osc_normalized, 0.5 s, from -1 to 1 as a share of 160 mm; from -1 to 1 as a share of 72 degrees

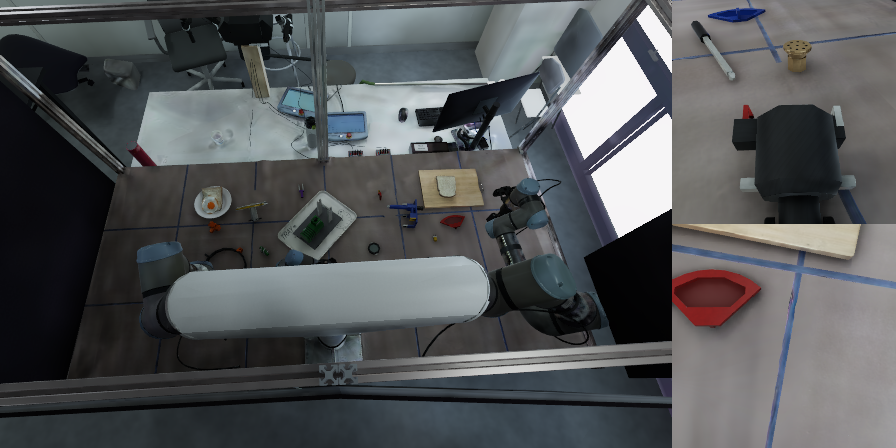R 434 -820 193, -6 -2 -100, 17 -99 1, 87. L 258 -69 25, -19 -74 -65, -97 24 0, 34. Camera -192 -6 1651, 42 -3 -91, -7 -100 0

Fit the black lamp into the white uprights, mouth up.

[0.000, 0.000, 0.000, 0.000, 0.000, 0.000, -1.00, -0.006, -0.017, -0.018, 0.000, 0.000, 0.000, 0.23]
